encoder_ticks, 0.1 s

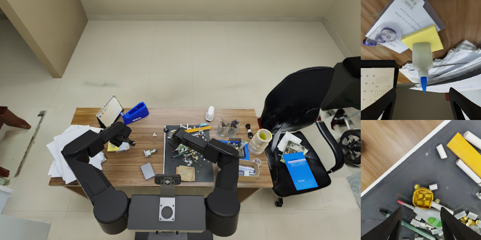R joints -55 16 78 -76 -58 -6 71, 480 -5 61, 13 17 -98, 79 -61 0, 50. L joints 72 -44 -91 76 34 -69 -77, 477 374 128, 18 56 -81, -94 33 1, 68. Camera -108 -45 1263, 54 0 -84, 1 -100 0
1420,2232,2934,1182,1386,1979,2854,50,2868,1551,1007,2907,2432,1261,1172,68

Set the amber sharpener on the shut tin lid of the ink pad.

1420,2229,2936,1192,1385,1985,2852,51,2873,1539,1010,2919,2431,1263,1171,69
